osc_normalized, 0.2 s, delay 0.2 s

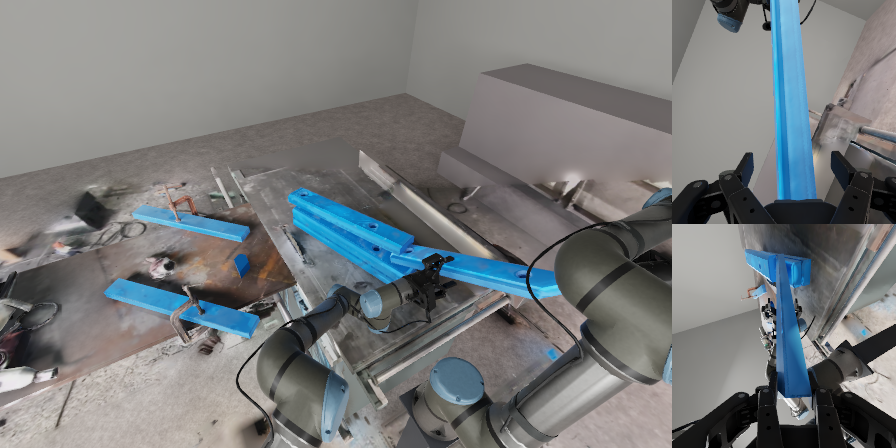R 5 -756 361, 53 76 -37, -46 -11 -88, 35. L 263 -601 223, -8 -99 6, -41 -2 -91, 88. Camera -154 29 993, 67 -33 -66, -44 -90 0

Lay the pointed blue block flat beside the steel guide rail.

[0.000, 0.000, 0.000, 0.000, 0.000, 0.000, 0.92, -0.007, -0.012, -0.002, -0.032, 0.003, 0.002, -0.79]
